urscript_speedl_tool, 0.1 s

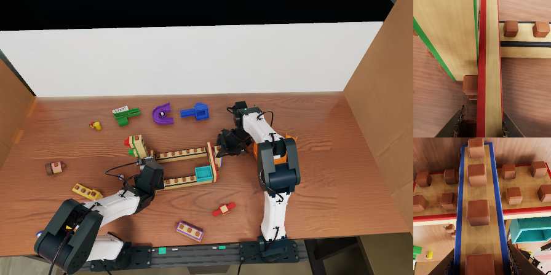R 48 856 513, -56 82 -9, 16 1 -99, 35. L -218 912 437, -11 69 71, 99 0 16, 27. Camera 964, 0 83 56, 100 0 0

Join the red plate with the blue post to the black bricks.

speedl(in_tool([0.000, -0.014, -0.043, 0.04, -0.01, -0.02]), a=5) # right
rq_move(113) # right
speedl(in_tool([0.000, 0.000, 0.000, 0.00, 0.00, 0.00]), a=5) # left
rq_move(255) # left
